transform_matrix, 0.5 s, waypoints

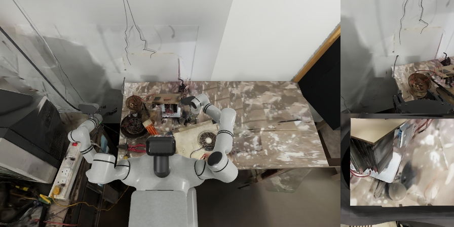R 420 -178 22, 10 4 -99, 28 -96 -1, 66. L 425 338 222, 79 -19 -58, -23 -97 1, 66. Camera -200 -32 1267, 49 0 -87, 0 -100 0
right matrix: 0.954 0.284 0.101 0.420 0.281 -0.959 0.036 -0.178 0.107 -0.006 -0.994 0.022; gripper: 0.066
left matrix: 0.568 -0.226 0.791 0.425 -0.122 -0.974 -0.191 0.338 0.814 0.012 -0.581 0.222; gripper: 0.066

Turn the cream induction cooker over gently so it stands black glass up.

right matrix: 0.953 0.285 0.103 0.392 0.283 -0.959 0.035 -0.186 0.108 -0.005 -0.994 0.016
